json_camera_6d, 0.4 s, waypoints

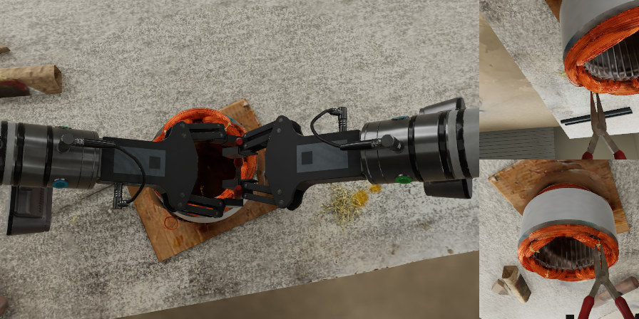R -2 9 569, -85 10 51, -1 98 -20, 26. L -12 13 586, 91 9 40, 1 -98 19, 59. Camera 777, 0 -23 -97
{"right": {"position": [-0.002, 0.009, 0.569], "rotation": [0.522, 0.173, 0.835, -0.006, 0.980, -0.200], "gripper": 0.026}, "left": {"position": [-0.012, 0.013, 0.586], "rotation": [-0.414, 0.170, 0.894, 0.010, -0.981, 0.191], "gripper": 0.059}}

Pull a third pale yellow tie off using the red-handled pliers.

{"right": {"position": [-0.003, 0.010, 0.568], "rotation": [0.526, 0.171, 0.833, -0.011, 0.981, -0.195], "gripper": 0.016}, "left": {"position": [-0.012, 0.013, 0.586], "rotation": [-0.416, 0.171, 0.893, 0.013, -0.981, 0.194], "gripper": 0.030}}
